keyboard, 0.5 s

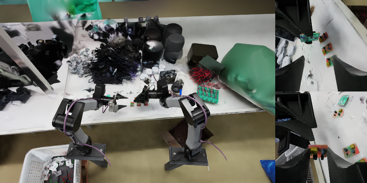R 6 885 488, -98 17 11, 20 63 75, 30. L -60 891 469, 98 19 -4, -16 66 -74, 51. Camera 1003, 2 85 53, 100 -2 0

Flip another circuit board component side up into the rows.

R> d20 f21 s5 k9 e9 l17 x19 L> a28 f16 w10 k2 q6 j20 x7
